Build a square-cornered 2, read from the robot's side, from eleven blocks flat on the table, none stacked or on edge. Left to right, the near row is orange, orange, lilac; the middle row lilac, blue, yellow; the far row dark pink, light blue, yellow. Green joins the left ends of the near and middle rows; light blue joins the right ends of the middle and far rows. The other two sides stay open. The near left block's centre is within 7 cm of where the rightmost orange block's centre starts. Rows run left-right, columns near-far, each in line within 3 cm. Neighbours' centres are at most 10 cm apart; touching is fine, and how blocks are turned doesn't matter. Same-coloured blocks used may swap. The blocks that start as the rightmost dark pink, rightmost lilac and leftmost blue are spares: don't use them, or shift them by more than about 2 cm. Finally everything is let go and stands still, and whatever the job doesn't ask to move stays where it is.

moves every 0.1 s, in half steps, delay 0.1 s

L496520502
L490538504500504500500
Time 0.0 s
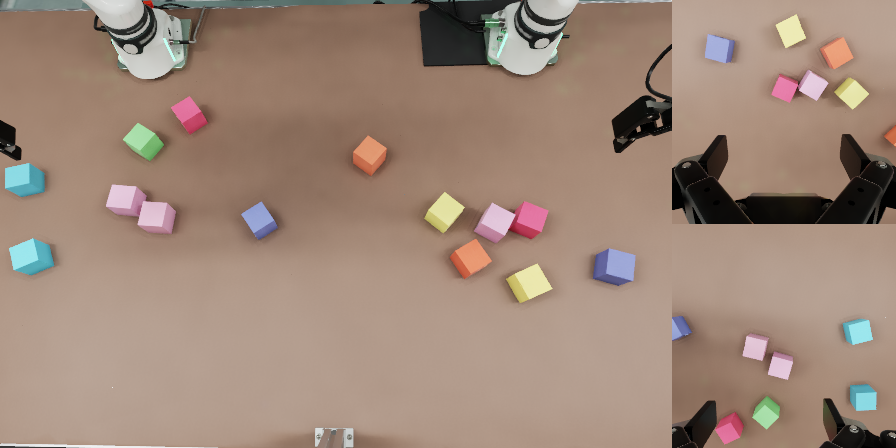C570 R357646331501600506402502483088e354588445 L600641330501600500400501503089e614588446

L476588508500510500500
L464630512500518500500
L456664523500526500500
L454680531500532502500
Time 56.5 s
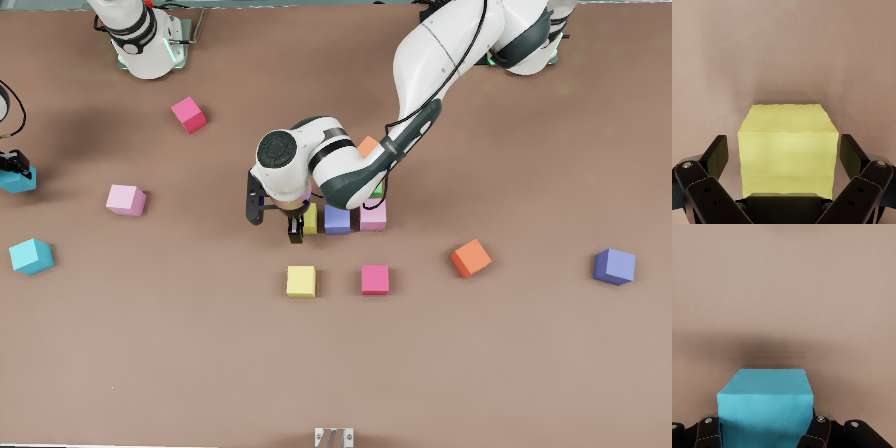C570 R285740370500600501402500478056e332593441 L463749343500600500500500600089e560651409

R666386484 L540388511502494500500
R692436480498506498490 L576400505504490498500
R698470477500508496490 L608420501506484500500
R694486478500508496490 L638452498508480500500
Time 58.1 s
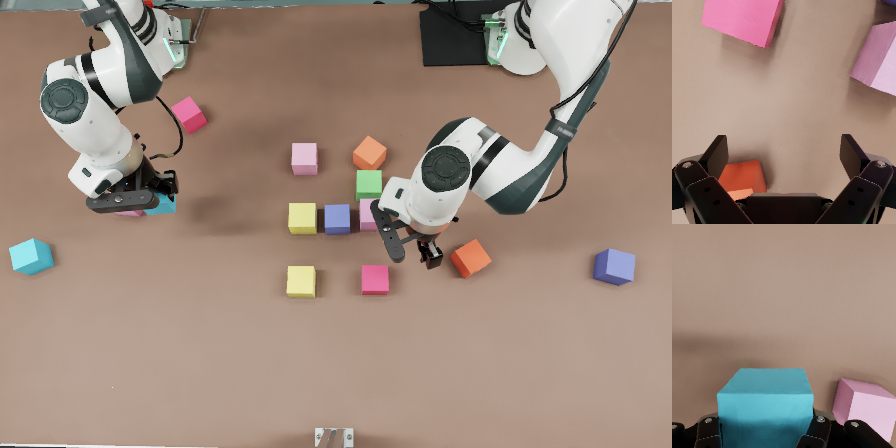C570 R391722345499600496400498490056e358590440 L533730322503600499465502594089e597612409

R679506442508508498490 L636508498502476506500
R681506442508508498490 L620512500502480508500
R681506442508508498490 L602514503502484508500
R679510440508508500490 L574512509502488508500
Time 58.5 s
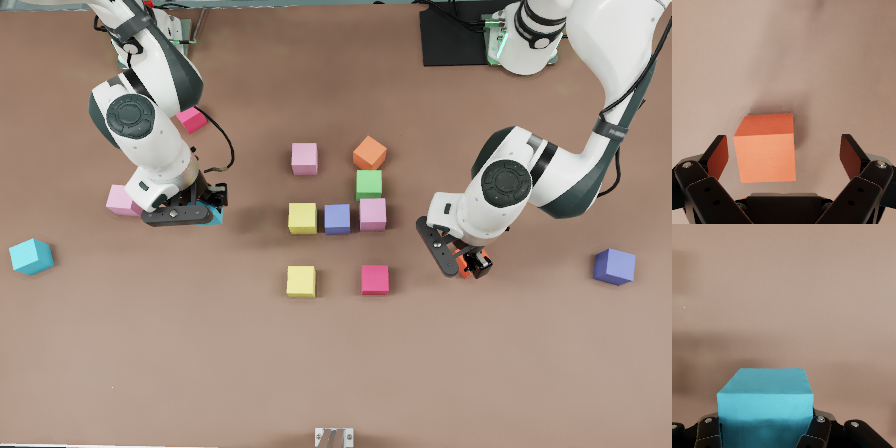C570 R418722338500600497400500494056e360597426 L554732317503600499455502589089e604609410

R677512438506508500490 L550510515502492508500
R675518438506506502490 L526504520502494508500
R673524438506506502490 L514502520502496508500
R645528444506506502490 L506498522502496506500
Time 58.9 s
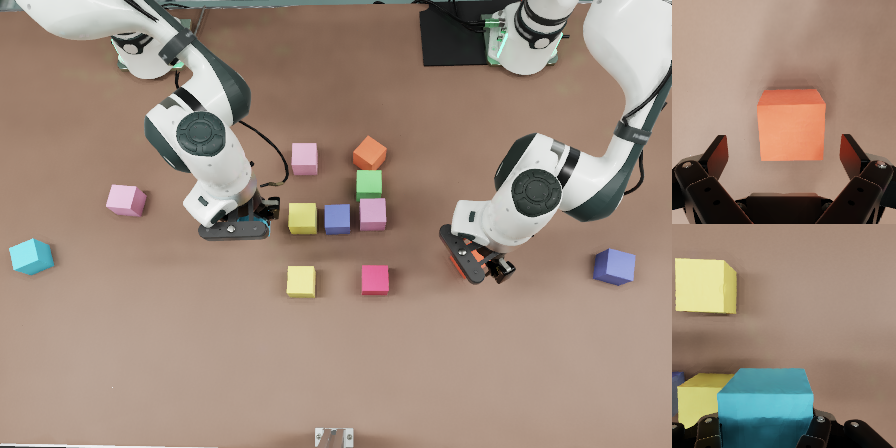C570 R446723331501600498400501497056e369609414 L564735315503600500453502588089e607609409

R619528452506504502490 L502496522502496506500
R580522461 L500496522502496506500
R550514469 L500496522502496506500
R526502480 L500496522502496506500
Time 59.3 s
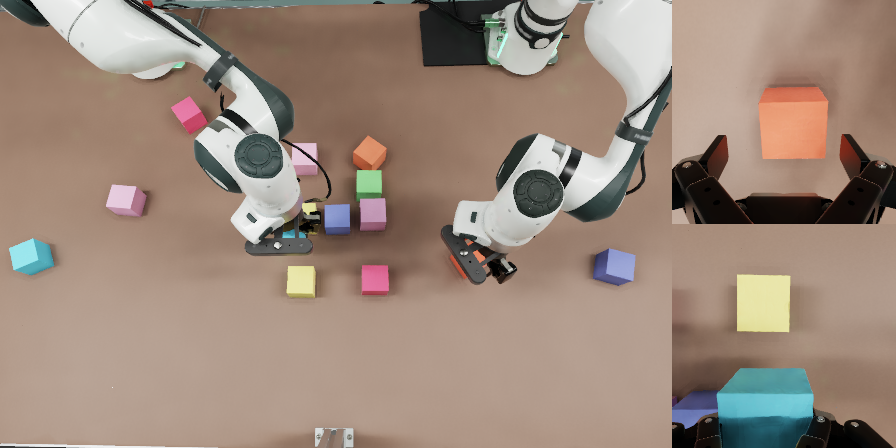C570 R464728326501600499400501499056e380621406 L564735315503600500453502588089e607609409

R510496488 L498496522502496506500
R504492494 L500496520500498506500
R500490498 L502494514
R500492500 L502496508
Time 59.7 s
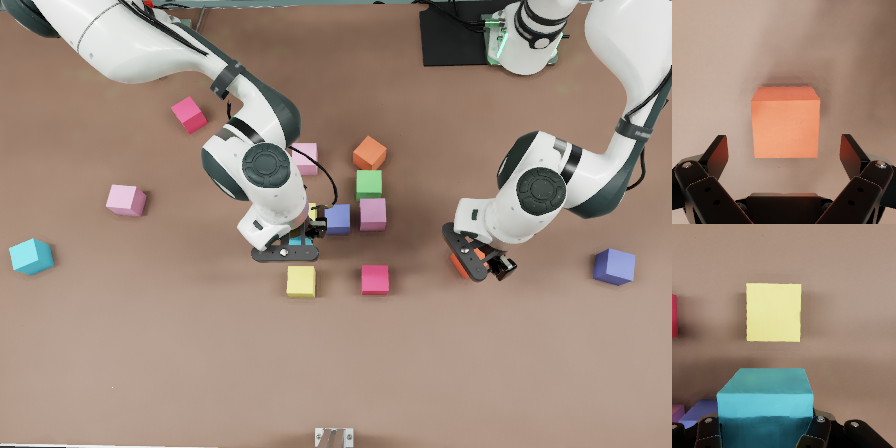C570 R466729324502600500400502499056e382625404 L564735317501600501452500588089e608608410

R500492500 L502496504
R502494500
R504498500 L496502498
L496504496
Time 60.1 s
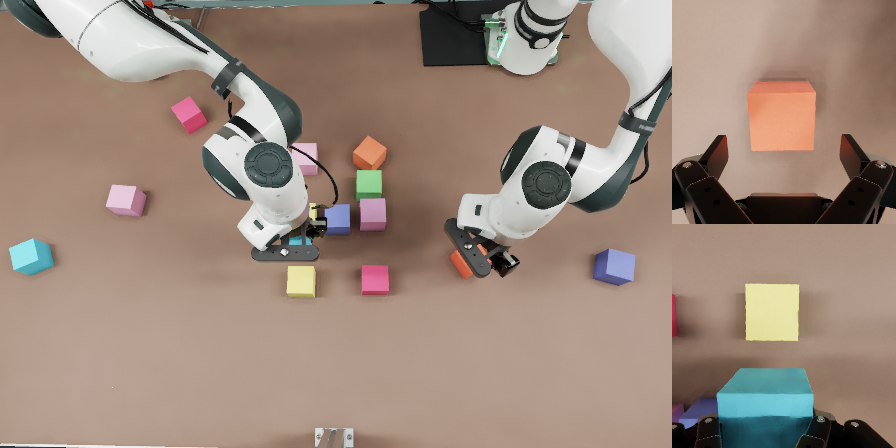C570 R466727324500600500400500499056e383625404 L565734318500600500451500587089e608606412

L496504496
L496504496
L496504496
L496504496
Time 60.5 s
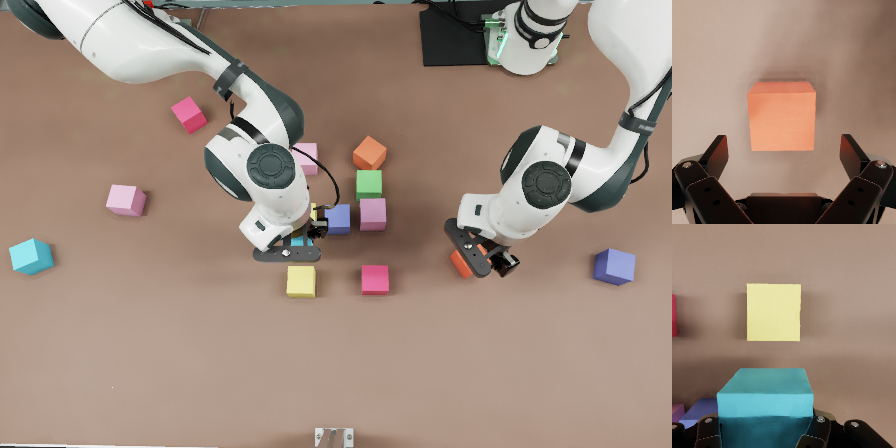C570 R466728324500600500400500499056e383626404 L565734318500600500452500588089e608606412

L496504496
L496504496
L496504496
L496504496
L496502496
L496500496
L498500496
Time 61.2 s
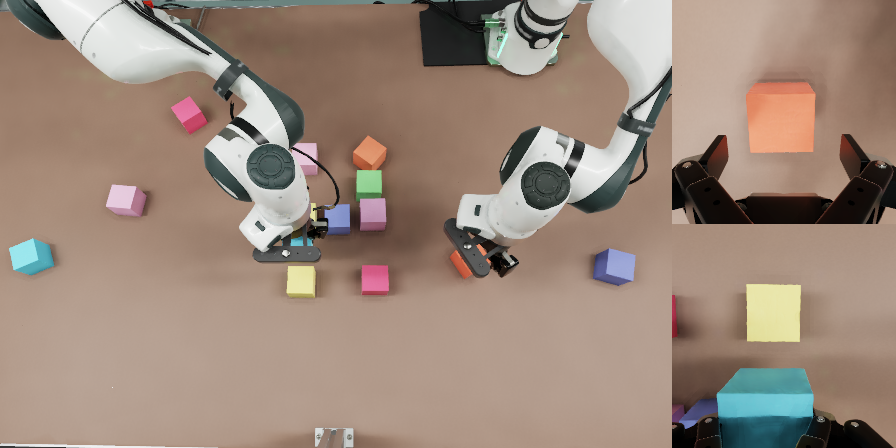C570 R466728324500600500400500500056e383626404 L564734318500600500452500588089e608607411

L498498496
L500498496
hold
hold
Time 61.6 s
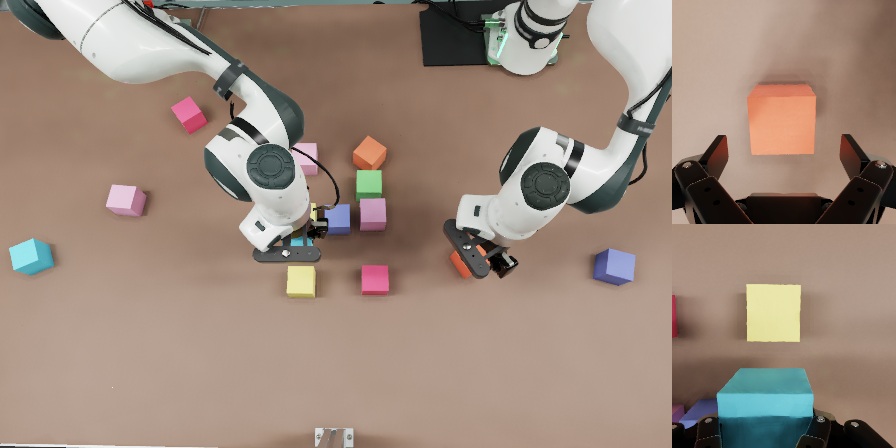C570 R466728324500600500400500500056e383626404 L564734318500600500452500588089e608607411

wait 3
R502520494 L500522496
R506540488 L496546488
R508572488 L496570488
R510598486 L498588486
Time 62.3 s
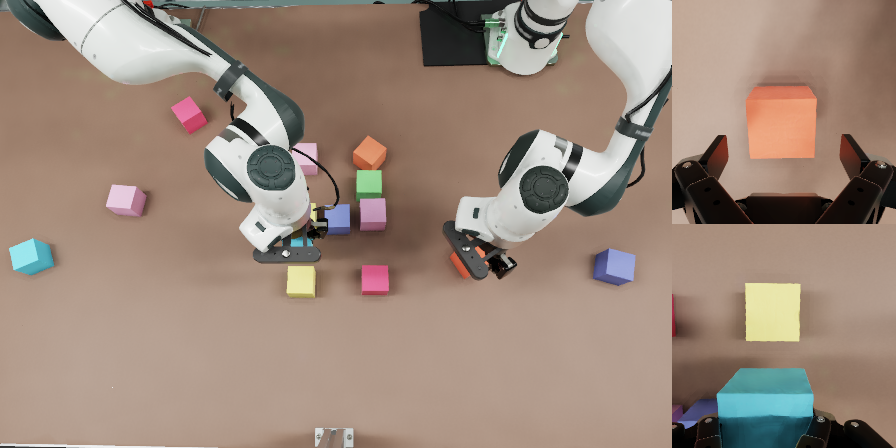C570 R466729324499600501400499500056e384627403 L564737318499600501452499587089e608608410

R512610484 L500582486
R512612482 L506568486
R512590480 L508544484494500494460
R510568480494500498490 L508526486494502492460
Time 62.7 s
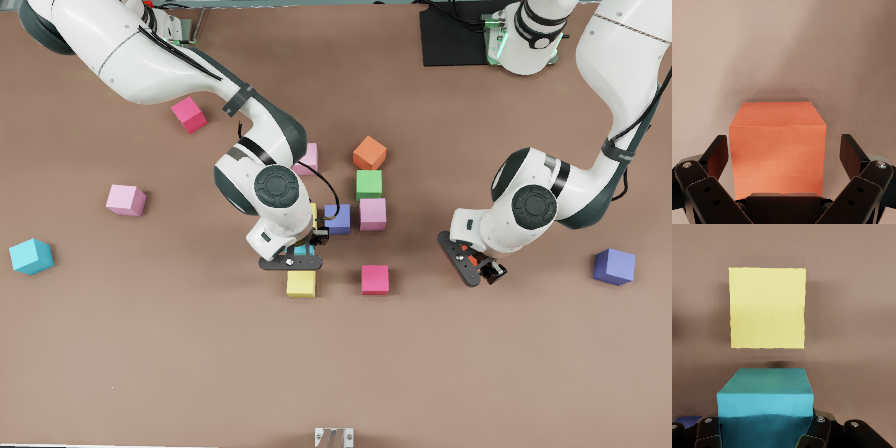C570 R466744325499600503400499500056e385633401 L562749318497600503451496587088e608614404

R510544480494500498490 L508510486494502492460
R508528480494500500490 L508502488494502492460
R508518482494500500533 L510500490494502492460
R508514482492498500533 L510502492494502492460
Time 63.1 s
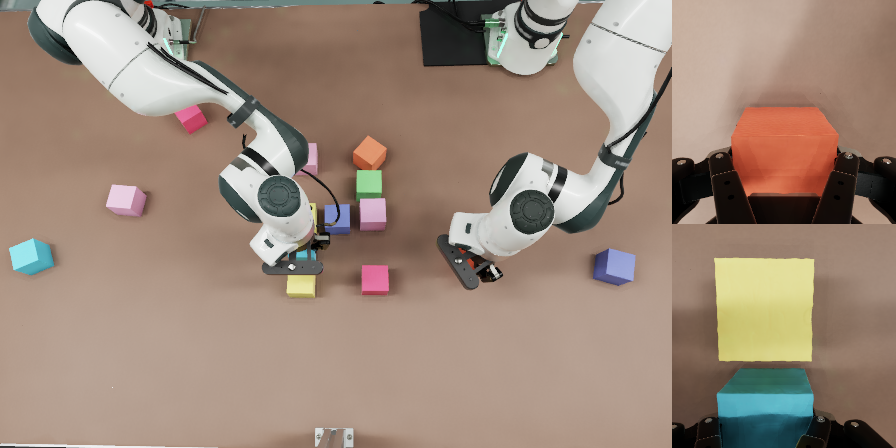C570 R466750324500600503400500500056e386637399 L562751317496600503451495587060e608616403

R506514484494498500533 L512494498494502492460
R506514484494500500525 L514488502494502492490
R500504490494500500513 L516464512494500492490
R496494496494500500500 L518440522494500492490
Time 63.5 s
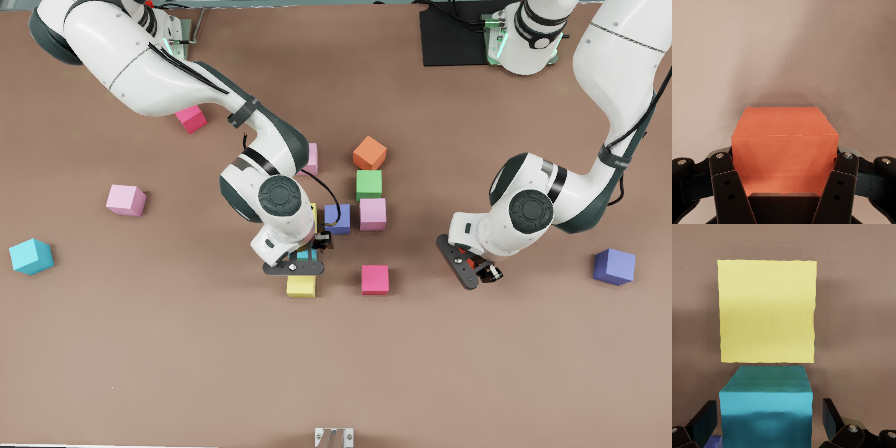C570 R466750324500600503400500500088e386637400 L562751317497600503451496587060e607615403

R490452506 L514404526496500492490
R484412512 L510378536498500492490
R452382515494498502500 L495372550498502494490
R418370519496496502500 L479378560500502496490
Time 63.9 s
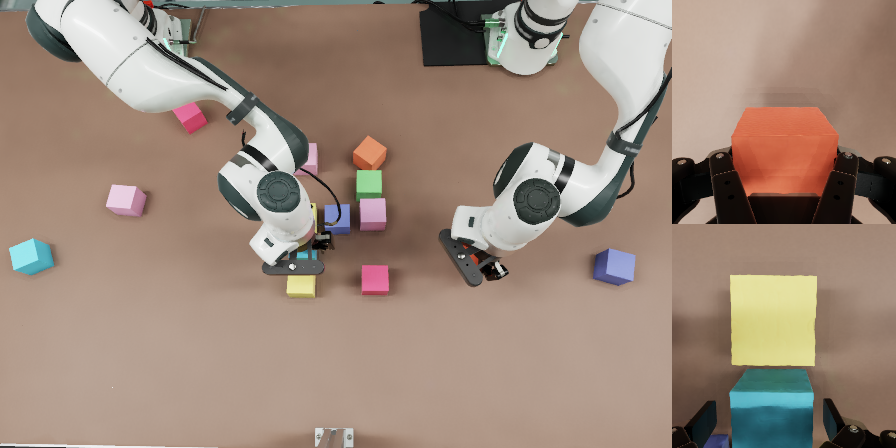C570 R467745322501600500400501499088e385634401 L562740316499600500452499588060e607611407

R364398524496494502500 L459404579502504498490
R326432526496492502500 L445428591502506498490
R306468530494490500500 L429456601502508500490
R302490535494488498500 L419476609502510500490
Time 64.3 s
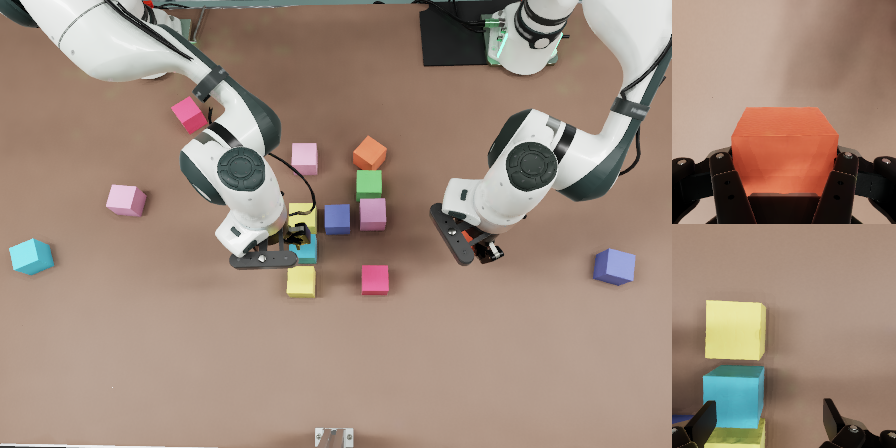C570 R451730319499600494400499496088e376620406 L555725322499600499457501590060e606603416

R306498538492488496500 L413488613502512498490
R313496540492488496500 L413492611502514498490
R316492538490488496500 L413492607500514498490
R318488536488486496500 L415490603500516498490
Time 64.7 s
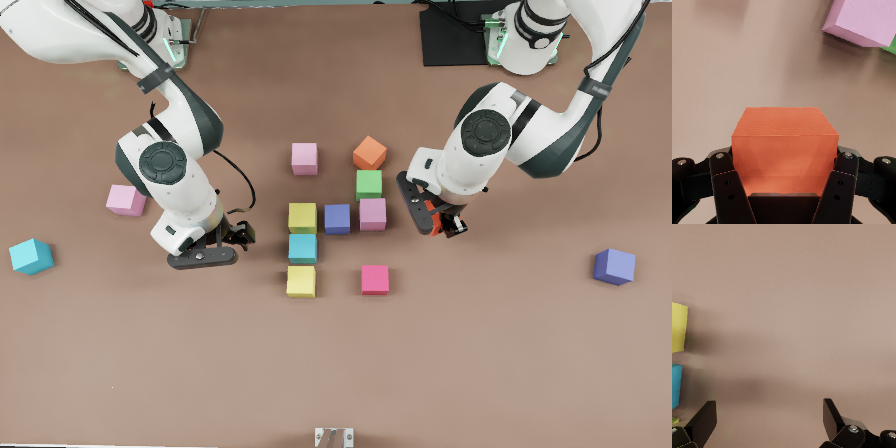C570 R422730318500599489401499488088e363608412 L539724336499600501466499594060e602600420

R318488534486486496500 L417490601498516498490
R318488532486486496500 L417490599498516498490
R318488532486486496500 L419492597496518498490
R320488528484486496500 L419492595496518498490
